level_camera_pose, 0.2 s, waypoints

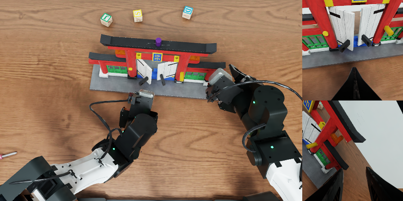R 208 665 312, -22 36 91, 53 -74 42, 38. L -8 793 274, 21 48 85, 97 1 -24, 0. Camera 885, 1 94 33, 100 -1 0
R552666328478536591553426542038 L498698319521548585597501476000

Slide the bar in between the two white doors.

R555663327467538586562439550040 L503701323508544589600500491000
